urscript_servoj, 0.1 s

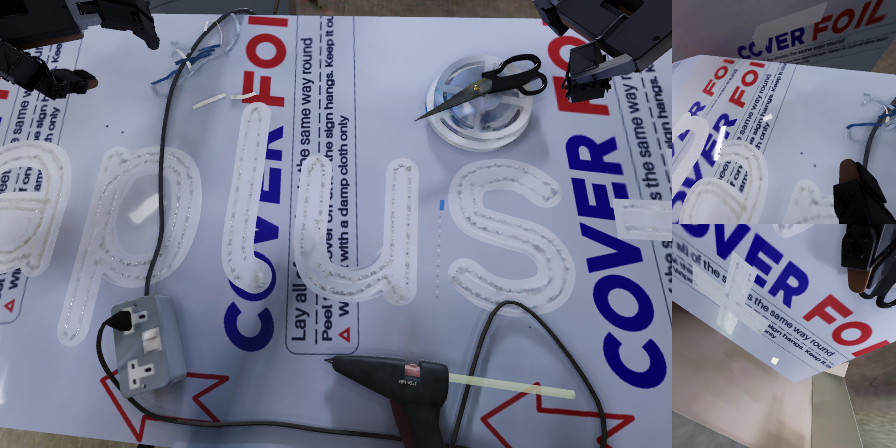R joints 126 -27 40 91 -14 -16 -129, 615 -488 133, 12 -43 -89, -99 0 -13, 66, tips -94 -72 151, -116 -139 152, -90 -157 153, -38 -91 42, -19 -109 35. L joints -113 -64 -105 94 -75 -63 -110, 585 238 136, 14 25 -96, 90 -43 2, 98, tips -94 63 158, -137 165 149, -114 188 147, -37 91 41, -19 109 34. Camera 227 -194 558, 24 9 -97, 8 -99 -7
servoj([2.1911, -0.4774, 0.7067, 1.5944, -0.2496, -0.2813, -2.2557]) # right
rq_move(143) # right
set_thumb([-0.094, -0.072, 0.151]) # right
set_index([-0.116, -0.139, 0.152]) # right
set_middle([-0.090, -0.157, 0.153]) # right
set_ring([-0.038, -0.091, 0.042]) # right
set_little([-0.019, -0.109, 0.035]) # right
servoj([-1.9800, -1.1185, -1.8354, 1.6413, -1.3149, -1.1004, -1.9249]) # left
rq_move(89) # left
set_thumb([-0.094, 0.063, 0.158]) # left
set_index([-0.137, 0.165, 0.149]) # left
set_middle([-0.114, 0.188, 0.147]) # left
set_ring([-0.037, 0.091, 0.041]) # left
set_little([-0.019, 0.109, 0.034]) # left

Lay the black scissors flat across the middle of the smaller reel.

halt
